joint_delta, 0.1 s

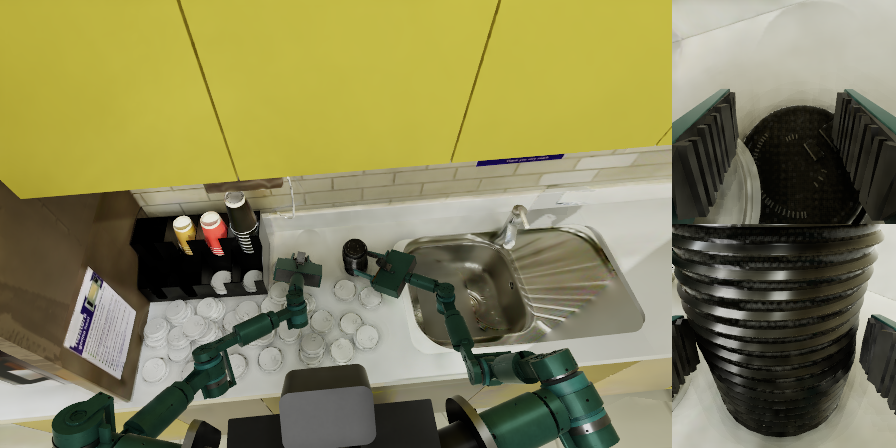R joints -78 87 106 -56 87 54 -105, 586 -144 51, 55 79 -26, 82 -57 0, 77. L joints 38 103 -20 -32 8 54 -71, 630 75 46, 78 -3 -62, -19 -96 -20, 45. Camera -96 -13 1300, 57 -3 -82, -9 -100 -2

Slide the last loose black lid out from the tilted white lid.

R500500500500500500500497 L495483536480465495473513
